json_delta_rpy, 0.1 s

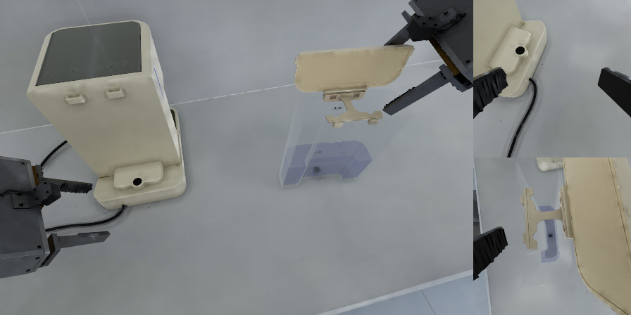R 625 -292 270, -1 52 -85, 100 1 0, 96. L 467 187 131, 32 -53 -79, -85 -53 0, 96. Camera 298 -60 545, 56 0 -83, 0 -100 0

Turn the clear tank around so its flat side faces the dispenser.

{"right": {"position": {"x": -5.2, "y": 1.7, "z": -0.6}, "rotation": {"roll": -1.3, "pitch": 0.1, "yaw": 0.3}}}
